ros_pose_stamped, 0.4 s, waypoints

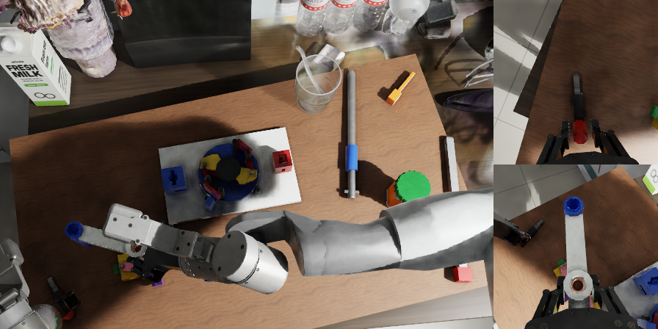R 346 152 209, 34 62 -70, 88 -47 1, 32. L 299 314 108, 25 10 -96, 37 -93 0, 29. Camera 169 19 1042, 31 -7 -95, -23 -97 0
right_pose: {position: {x: 0.3456, y: 0.1516, z: 0.2092}, orientation: {x: -0.791, y: -0.476, z: -0.333, w: 0.195}}
right_gripper: {position: 0.0321}
left_pose: {position: {x: 0.2986, y: 0.3140, z: 0.1077}, orientation: {x: -0.973, y: -0.189, z: -0.132, w: 0.024}}
left_gripper: {position: 0.0287}

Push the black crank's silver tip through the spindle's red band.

right_pose: {position: {x: 0.3464, y: 0.1506, z: 0.1975}, orientation: {x: -0.793, y: -0.474, z: -0.333, w: 0.186}}
right_gripper: {position: 0.0201}
left_pose: {position: {x: 0.2987, y: 0.3145, z: 0.1076}, orientation: {x: -0.973, y: -0.187, z: -0.130, w: 0.027}}
left_gripper: {position: 0.0277}
